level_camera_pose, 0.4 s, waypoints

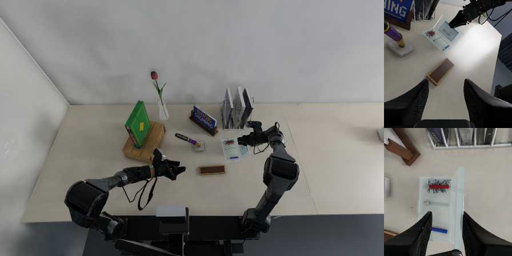R 292 955 505, -36 89 28, 93 34 13, 39. L -47 891 342, 86 41 32, 50 -52 -69, 49. Camera 1043, 1 85 53, 100 -1 0
R573739376464589528593534513039 L488723335586541532550448431049

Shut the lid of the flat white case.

R566738375498594534599498512040 L488723335586541532550448431050
